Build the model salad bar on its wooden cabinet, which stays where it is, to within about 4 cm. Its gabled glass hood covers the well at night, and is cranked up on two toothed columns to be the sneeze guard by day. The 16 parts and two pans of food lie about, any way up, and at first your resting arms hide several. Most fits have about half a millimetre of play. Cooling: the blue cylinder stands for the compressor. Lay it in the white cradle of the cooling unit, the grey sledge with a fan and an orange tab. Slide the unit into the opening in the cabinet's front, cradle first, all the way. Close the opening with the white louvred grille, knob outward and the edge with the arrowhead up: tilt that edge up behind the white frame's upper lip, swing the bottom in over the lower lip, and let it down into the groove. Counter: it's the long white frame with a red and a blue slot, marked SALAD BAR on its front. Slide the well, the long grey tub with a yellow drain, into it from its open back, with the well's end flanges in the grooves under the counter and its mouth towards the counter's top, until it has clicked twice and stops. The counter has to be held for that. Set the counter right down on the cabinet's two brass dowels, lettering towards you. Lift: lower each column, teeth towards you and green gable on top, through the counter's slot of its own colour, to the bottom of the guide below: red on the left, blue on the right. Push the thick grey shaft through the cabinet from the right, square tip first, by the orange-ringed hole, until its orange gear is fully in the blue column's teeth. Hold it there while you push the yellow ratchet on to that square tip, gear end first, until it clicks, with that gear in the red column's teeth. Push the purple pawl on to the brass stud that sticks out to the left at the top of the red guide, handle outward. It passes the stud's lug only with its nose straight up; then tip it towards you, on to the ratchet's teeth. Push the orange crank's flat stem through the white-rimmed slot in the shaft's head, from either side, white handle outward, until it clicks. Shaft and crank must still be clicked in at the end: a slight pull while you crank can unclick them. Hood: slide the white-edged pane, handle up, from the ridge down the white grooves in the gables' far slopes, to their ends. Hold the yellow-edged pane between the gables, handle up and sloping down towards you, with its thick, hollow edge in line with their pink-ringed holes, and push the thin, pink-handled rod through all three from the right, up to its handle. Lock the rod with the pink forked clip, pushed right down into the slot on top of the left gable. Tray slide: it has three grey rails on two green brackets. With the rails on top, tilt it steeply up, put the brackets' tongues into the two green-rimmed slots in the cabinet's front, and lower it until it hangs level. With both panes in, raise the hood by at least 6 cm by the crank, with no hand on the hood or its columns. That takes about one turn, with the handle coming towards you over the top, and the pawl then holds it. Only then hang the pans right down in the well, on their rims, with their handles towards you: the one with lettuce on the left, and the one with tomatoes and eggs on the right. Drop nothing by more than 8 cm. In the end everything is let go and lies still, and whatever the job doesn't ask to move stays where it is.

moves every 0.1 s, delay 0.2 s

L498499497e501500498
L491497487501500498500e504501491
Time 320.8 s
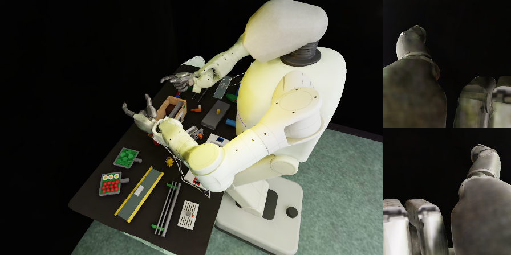C549 R467670467424491436558445440095e583627508 L439657417476475594408537487095e515631318

L484496472501500495500e509501483
L478494459499500494500e513500475
L476492448497501494500e517499470
L477490438495501494500e520497468
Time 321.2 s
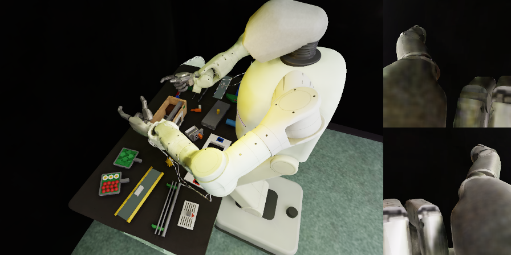C549 R467670467424491436558445440095e583627508 L434655409476475594410541488095e518631313

L479489432492501495500e521493467
L484488430489502496500e521490469
L489488430486501496500e521487471
L493489435484500496500e520486475
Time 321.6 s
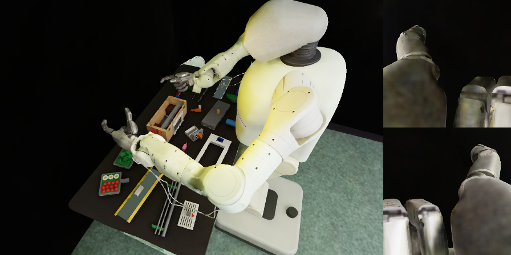C549 R467670467424491436558445440095e583627508 L425650383477486596413547486095e526629300

L497490444485500496500e516487480
L499492457488500497500e512489486
L500496474493500499500e507493492
L500499490e503497497
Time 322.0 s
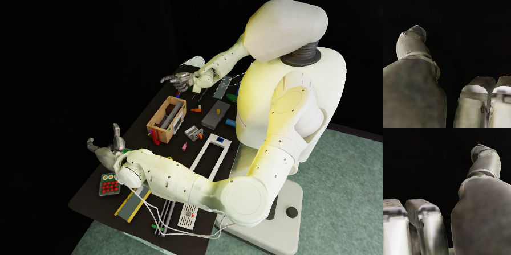C549 R467670467424491436558445440095e583627508 L423645358477508597416548476095e533624291

hold
hold
hold
hold
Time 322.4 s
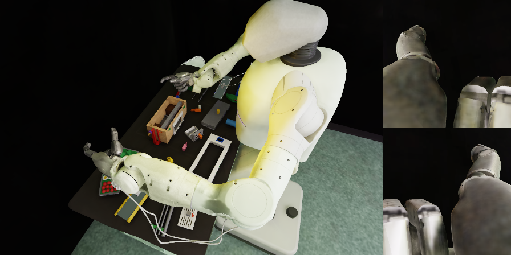C549 R467670467424491436558445440095e583627508 L423644353477512597416547474095e535622289

L500500500500500500460
L500500500500500500460
L500500500500500500479
hold
hold
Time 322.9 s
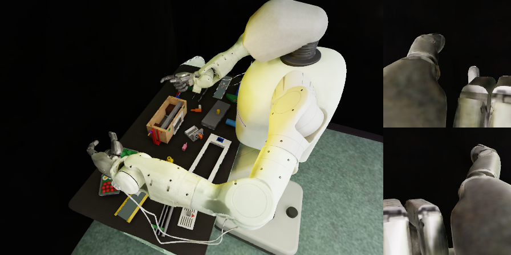C549 R467670467424491436558445440095e583627508 L423644353477512597416547474051e535622289

hold
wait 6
R501498507501501499500e502496502
R503493527503503498500e508486509
R508486554505507495500e517473516
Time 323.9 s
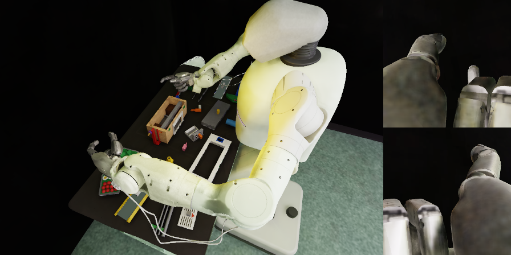C549 R467669467424491436558445440095e584626509 L423644353477512597416547474049e535622289

R516479576505512493500e528463520
R527472592504516493500e539459520
R539469601501520493500e550460517
R550468600497522493500e558466511
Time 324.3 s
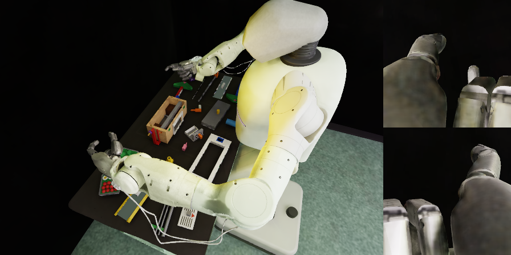C549 R473663492416501446544445430095e593615515 L423644353477512597416547474049e535622289

R559472590493523495500e562475504
R562479574489522497500e561487498
R558488555486519499500e556498493
R549495537485516501500e546505491
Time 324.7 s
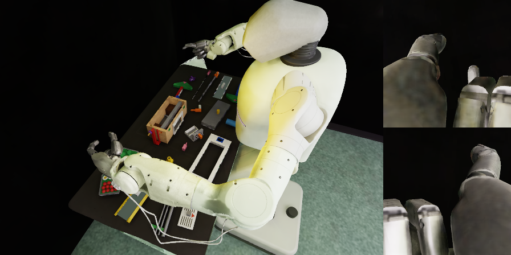C549 R494651531404508474515436424095e616602519 L423644353477512597416547474049e535622289

R537501522487512501500e533506491
R522503511492506500500e519505494
R508500504497502500500e508504497
R501498501
